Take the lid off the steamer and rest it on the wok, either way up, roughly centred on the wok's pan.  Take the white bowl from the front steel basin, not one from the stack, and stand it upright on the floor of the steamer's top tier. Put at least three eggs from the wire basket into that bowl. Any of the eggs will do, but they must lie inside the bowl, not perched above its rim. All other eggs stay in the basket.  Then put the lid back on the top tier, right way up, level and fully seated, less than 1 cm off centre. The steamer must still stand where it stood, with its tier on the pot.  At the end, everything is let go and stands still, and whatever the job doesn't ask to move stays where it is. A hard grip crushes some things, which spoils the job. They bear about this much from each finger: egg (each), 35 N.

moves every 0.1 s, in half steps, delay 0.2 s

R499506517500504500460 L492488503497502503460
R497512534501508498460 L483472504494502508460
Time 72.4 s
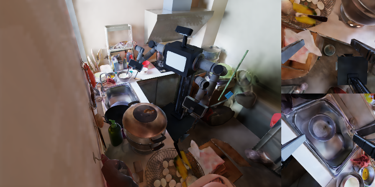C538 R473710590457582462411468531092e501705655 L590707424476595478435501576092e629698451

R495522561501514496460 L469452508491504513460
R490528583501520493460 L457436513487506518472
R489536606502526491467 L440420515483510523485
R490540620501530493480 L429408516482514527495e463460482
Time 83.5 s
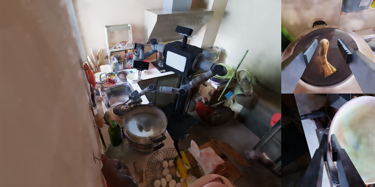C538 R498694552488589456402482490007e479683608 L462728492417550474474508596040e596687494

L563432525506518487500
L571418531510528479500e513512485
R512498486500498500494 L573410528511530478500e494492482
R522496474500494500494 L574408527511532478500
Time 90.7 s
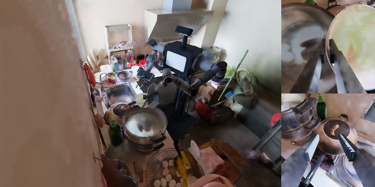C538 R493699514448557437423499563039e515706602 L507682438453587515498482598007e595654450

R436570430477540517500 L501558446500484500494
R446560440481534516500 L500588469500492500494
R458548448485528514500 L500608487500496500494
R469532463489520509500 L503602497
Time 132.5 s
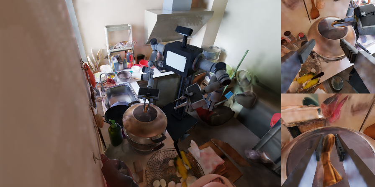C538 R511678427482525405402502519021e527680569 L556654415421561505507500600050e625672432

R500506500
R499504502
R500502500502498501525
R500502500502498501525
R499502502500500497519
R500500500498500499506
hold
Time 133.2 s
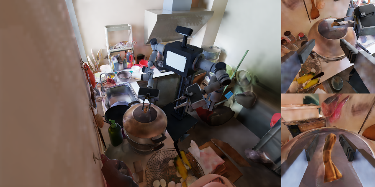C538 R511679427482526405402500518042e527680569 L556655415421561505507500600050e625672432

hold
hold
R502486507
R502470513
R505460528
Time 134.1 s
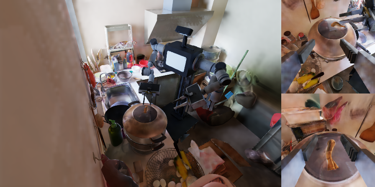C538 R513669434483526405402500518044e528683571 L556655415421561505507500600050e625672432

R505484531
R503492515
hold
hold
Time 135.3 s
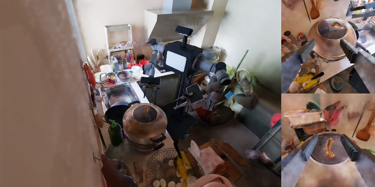C538 R514663444483525405402500518044e530687573 L556655415421561505507500600050e625672432

hold
hold
hold
hold
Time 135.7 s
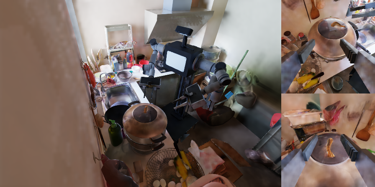C538 R514663444483525405402500518044e530687573 L556655415421561505507500600050e625672432

done
